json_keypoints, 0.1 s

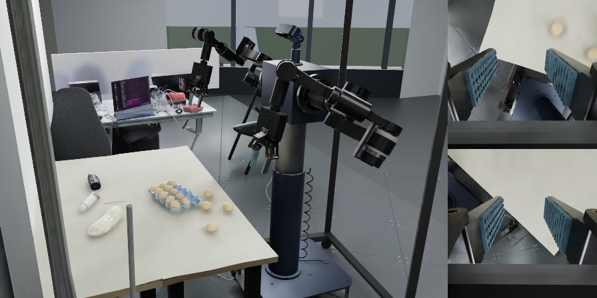R 354 -385 334, 27 7 -96, 69 -71 14, 42. L 362 433 301, 23 -4 -97, 32 -94 12, 50. Camera 941 1678 867, -32 -88 -34, -94 34 0
{"right": {"points": [322.1, -393.6, 449.7, 332.8, -363.1, 330.0, 375.7, -407.4, 338.8]}, "left": {"points": [333.9, 437.9, 417.8, 372.7, 399.9, 305.2, 350.5, 465.5, 297.1]}}

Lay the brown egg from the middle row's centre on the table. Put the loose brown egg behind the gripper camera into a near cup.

{"right": {"points": [351.8, -344.0, 417.5, 357.7, -311.0, 297.7, 405.2, -355.3, 305.8]}, "left": {"points": [363.0, 405.5, 364.4, 396.2, 366.4, 250.1, 385.5, 437.1, 245.3]}}
